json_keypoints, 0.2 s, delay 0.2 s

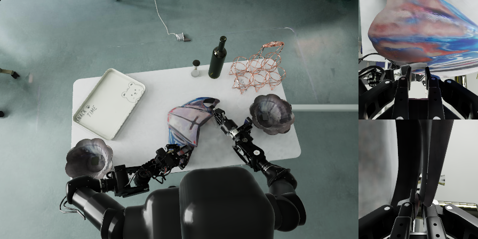R 479 -146 66, 86 47 -20, 19 6 98, 10. L 267 11 97, 47 -72 -51, 83 55 -2, 26. Camera 74 49 1166, 31 -1 -95, -8 -100 -1
{"right": {"points": [375.7, -202.3, 89.4, 476.0, -146.7, 51.1, 481.7, -144.8, 80.6]}, "left": {"points": [210.6, 98.1, 157.9, 286.1, 24.0, 96.7, 247.4, -1.6, 97.5]}}

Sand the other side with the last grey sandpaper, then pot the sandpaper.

{"right": {"points": [372.2, -204.0, 82.7, 472.7, -148.3, 46.4, 476.9, -146.8, 65.9]}, "left": {"points": [198.5, 84.2, 160.0, 264.3, 5.3, 97.1, 247.2, -5.0, 95.5]}}
